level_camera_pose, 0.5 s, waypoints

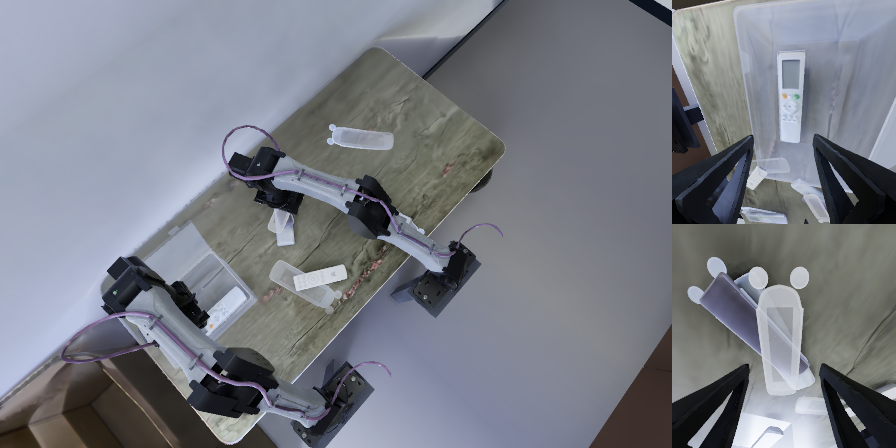R -148 920 313, 2 100 -2, 94 -2 -33, 70. L -335 841 9, 7 98 -19, -69 18 70, 61. Camera 990, 0 96 27, 100 0 0
R463730328502600498594498467070 L416710252507598481431518570061

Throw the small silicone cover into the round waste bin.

R462735328501600499594499467069 L416710252507598481431518570060
